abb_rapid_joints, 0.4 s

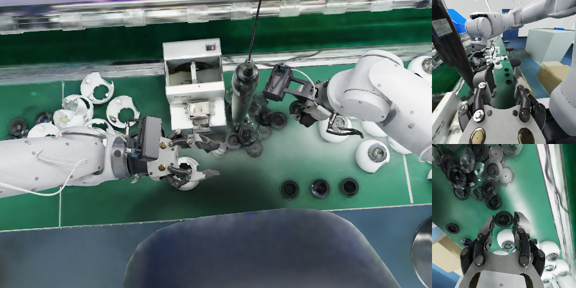R joints -8 -34 5 -100 -14 -16 64, 438 -191 57, 16 31 -94, 88 -47 0, 40. L joints 155 57 -117 -106 27 -16 68, 305 5 218, -10 -99 10, -99 10 0, 37. Camera 185 10 904, 21 -1 -98, -7 -100 0
T_ROB_R: MoveAbsJ [-8.4,-33.5,5.4,-100.5,-14.1,-16.3,63.8], vmax, fine, tool0;
T_ROB_R: g_MoveTo 39.6;
T_ROB_L: MoveAbsJ [154.9,56.5,-116.9,-105.5,27.3,-16.4,67.5], vmax, fine, tool0;
T_ROB_L: g_MoveTo 36.8;

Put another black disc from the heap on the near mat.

T_ROB_R: MoveAbsJ [-11.7,-21.7,5.8,-116.7,-13.2,6.1,62.8], vmax, fine, tool0;
T_ROB_R: g_MoveTo 29.3;
T_ROB_L: g_MoveTo 37.1;
